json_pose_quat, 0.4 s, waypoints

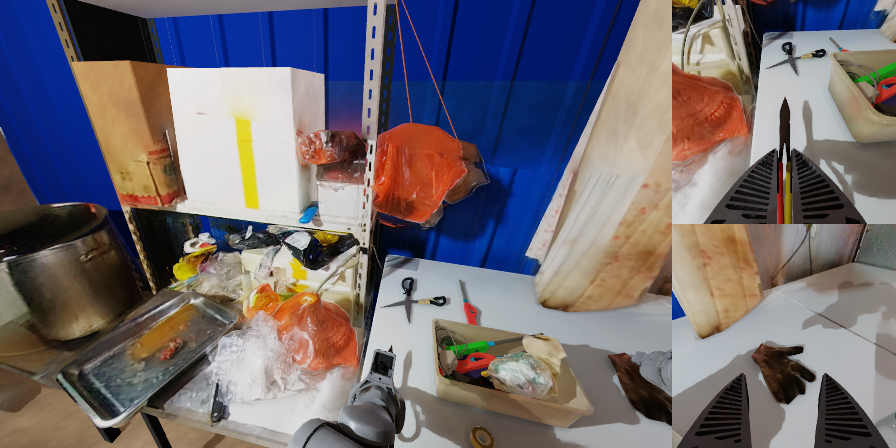R 378 -669 152, 42 -67 -62, -85 -53 1, 97. L 440 -101 53, 68 -26 -69, -36 -93 -1, 16. Base. Camera 44 22 662, 90 -3 -44, -2 -100 1
{"right": {"position": [0.378, -0.669, 0.152], "rotation": [0.214, 0.788, -0.433, 0.383], "gripper": 0.097}, "left": {"position": [0.440, -0.101, 0.053], "rotation": [0.069, 0.903, -0.168, 0.389], "gripper": 0.016}, "base": [0.000, 0.000, 0.000]}

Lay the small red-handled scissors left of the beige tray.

{"right": {"rotation": [0.214, 0.788, -0.432, 0.383]}, "left": {"position": [0.443, -0.119, 0.043], "rotation": [0.074, 0.904, -0.181, 0.380], "gripper": 0.000}}
